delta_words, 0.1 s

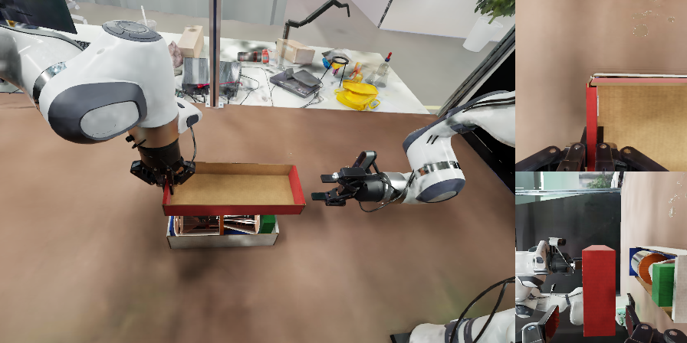R 225 508 388, -100 -1 -10, -1 100 -1, 72. L -144 504 349, -1 100 0, 99 1 11, 9. Camera 717, 10 76 64, 99 -13 0

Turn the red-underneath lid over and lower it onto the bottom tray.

R left 22 down 4 away 1 tipaway 1 tipleft 1 open 1 L close 9
